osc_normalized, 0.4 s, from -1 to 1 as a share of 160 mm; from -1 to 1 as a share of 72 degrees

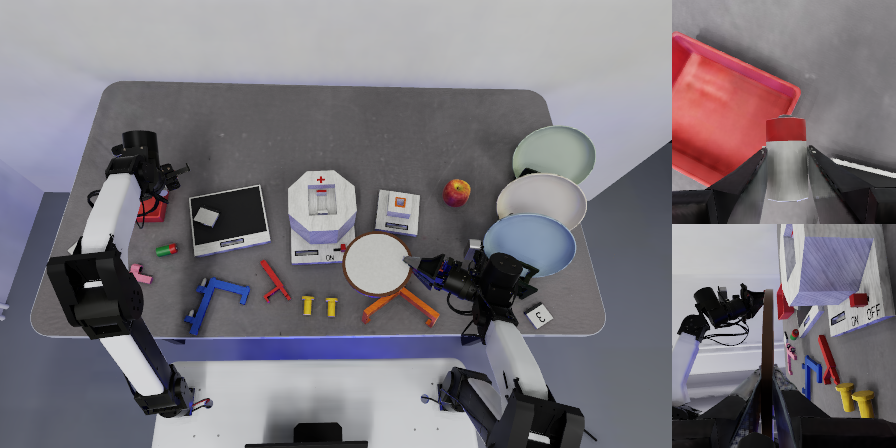R 263 -191 160, 47 87 -14, -6 -12 -99, 6. L 477 386 104, 39 24 -89, 46 -89 -4, 24. Camera -1 -6 942, 41 -4 -91, -2 -100 3

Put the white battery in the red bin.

[0.000, 0.000, 0.000, 0.000, 0.000, 0.000, 1.00, 0.053, 0.400, -0.294, -0.017, 0.004, 0.045, 1.00]
